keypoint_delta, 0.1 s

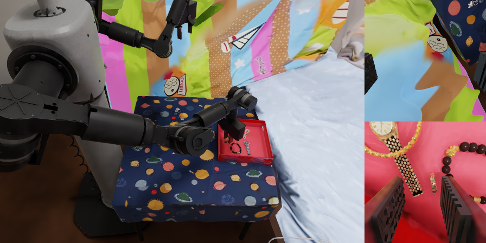R 224 829 731, 7 100 5, 54 0 -84, 28. L 15 507 1169, 0 100 2, -61 2 -79, 80. Camera 866, 0 70 71, 100 0 0

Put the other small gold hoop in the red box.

R500492500502500497497500505 L500500500
